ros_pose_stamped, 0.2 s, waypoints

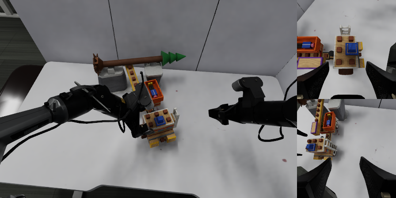R 326 -194 219, 44 48 -76, 42 -86 -30, 60. L 302 32 164, 22 -54 -81, -92 -40 1, 82. Camera 13 -10 697, 57 6 -82, 11 -99 0
right_pose: {position: {x: 0.3262, y: -0.1941, z: 0.2187}, orientation: {x: -0.923, y: -0.166, z: -0.276, w: 0.210}}
right_gripper: {position: 0.0596}
left_pose: {position: {x: 0.3017, y: 0.0315, z: 0.1645}, orientation: {x: 0.798, y: -0.520, z: 0.252, w: 0.172}}
left_gripper: {position: 0.0821}

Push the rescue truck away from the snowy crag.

right_pose: {position: {x: 0.3234, y: -0.1902, z: 0.2236}, orientation: {x: -0.919, y: -0.172, z: -0.279, w: 0.218}}
right_gripper: {position: 0.0602}
left_pose: {position: {x: 0.3057, y: 0.0324, z: 0.1588}, orientation: {x: 0.799, y: -0.521, z: 0.252, w: 0.164}}
left_gripper: {position: 0.0818}
